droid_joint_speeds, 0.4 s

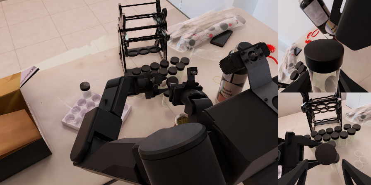R joints -1 -2 51 -117 35 -60 65, 346 -57 241, 92 -17 -36, -24 -96 -17, 56. L joints 41 -18 -48 78 -18 -57 35, 405 -62 188, -18 -95 -24, -79 29 -55, 37. Camera -118 344 897, 58 -30 -76, -47 -88 0

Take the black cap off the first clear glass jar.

[-0.11, 0.04, -0.02, 0.10, -0.18, -0.06, -0.09, 0.42, 0.00, 0.00, 0.00, 0.00, 0.00, 0.00, 0.00, 1.00]
